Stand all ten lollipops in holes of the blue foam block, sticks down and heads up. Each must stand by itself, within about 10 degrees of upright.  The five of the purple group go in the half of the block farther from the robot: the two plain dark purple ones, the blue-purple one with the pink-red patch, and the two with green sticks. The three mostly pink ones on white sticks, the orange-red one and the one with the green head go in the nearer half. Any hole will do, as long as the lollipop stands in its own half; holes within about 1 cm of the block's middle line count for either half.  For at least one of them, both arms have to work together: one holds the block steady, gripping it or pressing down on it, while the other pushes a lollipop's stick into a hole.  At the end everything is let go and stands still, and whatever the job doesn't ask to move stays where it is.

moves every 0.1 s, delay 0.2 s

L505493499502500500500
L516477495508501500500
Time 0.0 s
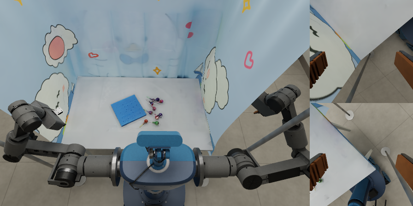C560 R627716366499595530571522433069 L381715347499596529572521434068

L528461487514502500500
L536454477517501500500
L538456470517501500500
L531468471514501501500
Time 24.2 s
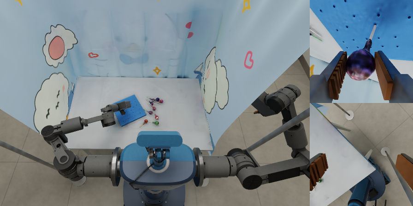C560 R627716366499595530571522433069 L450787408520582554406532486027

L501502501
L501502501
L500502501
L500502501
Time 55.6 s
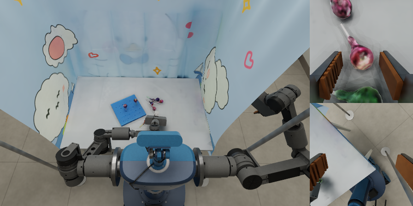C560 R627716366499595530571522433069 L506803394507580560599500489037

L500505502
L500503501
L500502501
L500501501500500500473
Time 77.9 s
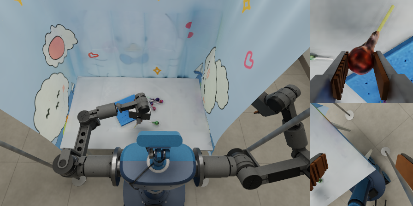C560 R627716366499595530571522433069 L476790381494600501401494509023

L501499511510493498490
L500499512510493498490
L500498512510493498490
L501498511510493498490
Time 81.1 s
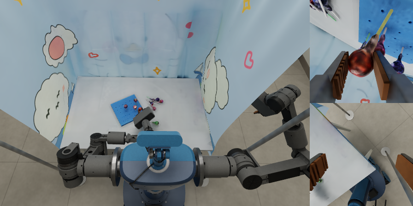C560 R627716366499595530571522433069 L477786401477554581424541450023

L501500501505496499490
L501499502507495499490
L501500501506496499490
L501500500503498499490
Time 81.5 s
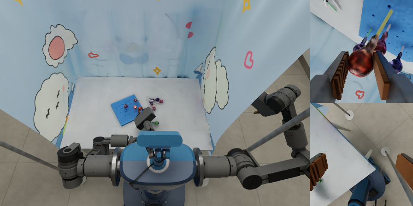C560 R627716366499595530571522433069 L477785402471546584428548449023

hold
hold
hold
L500501500
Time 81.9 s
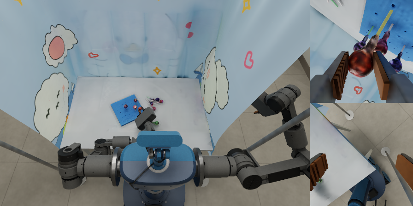C560 R627716366499595530571522433069 L477786402469543585430550449023

L501502500
hold
L501502499
L501502499
L501502500
L501502500
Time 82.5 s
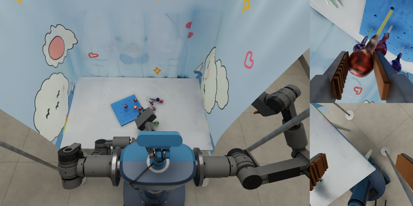C560 R627716366499595530571522433069 L477786402469543585430550449023

L500502501
L499501501
L498501501
L498501502
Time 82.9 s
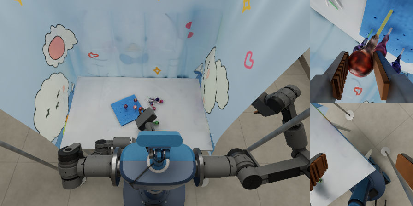C560 R627716366499595530571522433069 L478787402470543585430551449023

L499501502
L499501502
L499501501
L498501501
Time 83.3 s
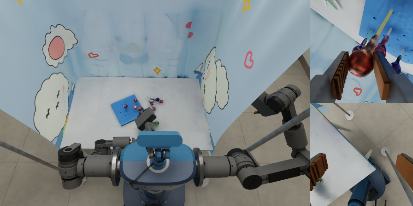C560 R627716366499595530571522433069 L477787402470544585430550449023

L498501502
L499501501
hold
hold
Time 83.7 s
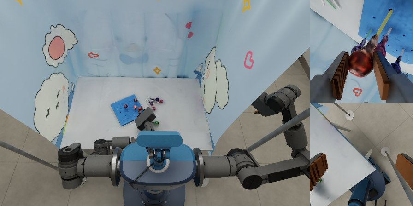C560 R627716366499595530571522433069 L476788403470544585430550449023

hold
L500501501
hold
L499502501
L499502501
L499502501
L499502502
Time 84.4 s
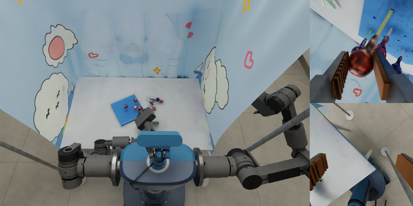C560 R627716366499595530571522433069 L476788403470543585430551449023

L499502502
L499502501
L499502501
L499502501
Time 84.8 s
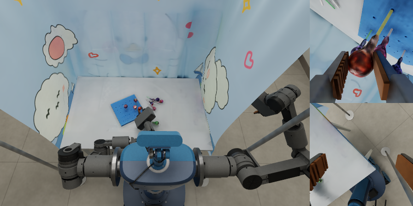C560 R627716366499595530571522433069 L476789404470543585430551449023

L498502502
L498502502
hold
L500502500
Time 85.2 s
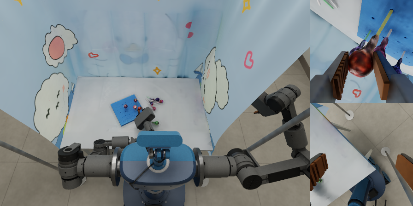C560 R627716366499595530571522433069 L475790405470543585430551449023

L501502500
L502502500
L502502499
L501502499
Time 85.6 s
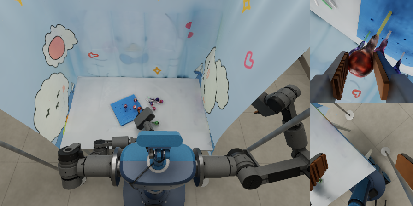C560 R627716366499595530571522433069 L475790405469543585430550449023

hold
hold
hold
hold
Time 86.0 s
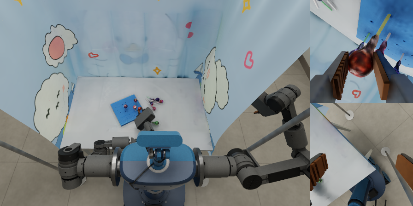C560 R627716366499595530571522433069 L475791405469543585430550449023

hold
L500502500
L499505500499500499490
L499504501
L499502502499500498490
L500501501499500499514
L500500500499500500512
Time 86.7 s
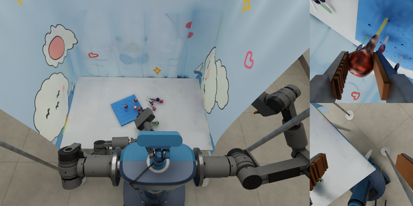C560 R627716366499595530571522433069 L476792404470545584431551449023

hold
hold
hold
hold
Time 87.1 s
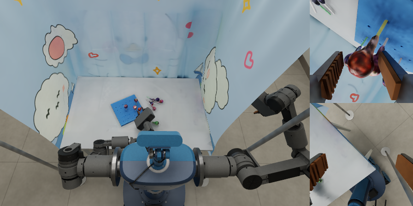C560 R627716366499595530571522433069 L476793405471546584432551448035

L499494500
L499487500
L500476500
L500467500
L500470500
L500475501
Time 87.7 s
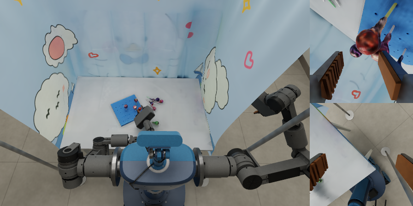C560 R627716366499595530571522433069 L475785404471546584432551448035

L500487501507489480500
L500497500515478460500
L500500500516476457500
L500501500515476457500
